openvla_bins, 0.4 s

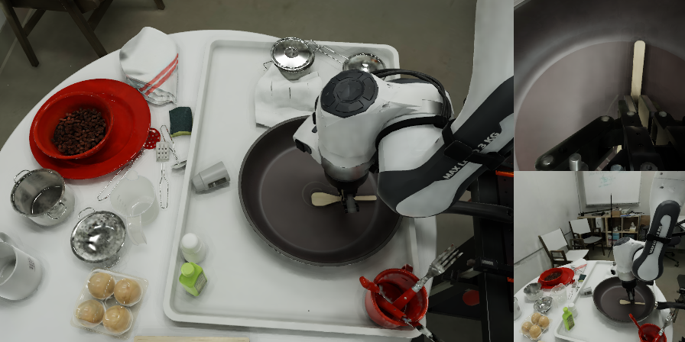R 173 49 822, 18 42 89, 7 89 -44, 11. Camera 785, -1 -45 -89

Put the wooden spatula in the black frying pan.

128 128 128 128 128 128 0
